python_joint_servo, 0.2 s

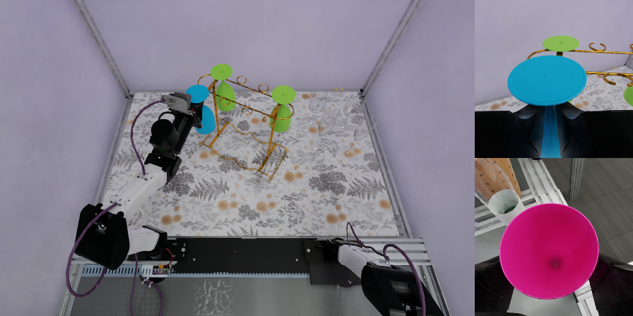R joints 173 114 88 -28 -70 -50, -462 -396 157, -32 -90 -28, -94 35 -6, 78. L joints -21 72 46 37 1 -1, 402 152 322, 91 -35 21, -35 -94 0, 11. Camera -169 19 940, 50 1 -86, 1 -100 -1
right.servo_j([3.013, 1.992, 1.528, -0.496, -1.213, -0.869])
right.gripper.move(0.078)
left.servo_j([-0.359, 1.258, 0.811, 0.653, 0.010, -0.021])
left.gripper.move(0.011)

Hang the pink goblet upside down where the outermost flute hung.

right.servo_j([3.010, 1.971, 1.535, -0.497, -1.214, -0.876])
right.gripper.move(0.062)
left.gripper.move(0.000)
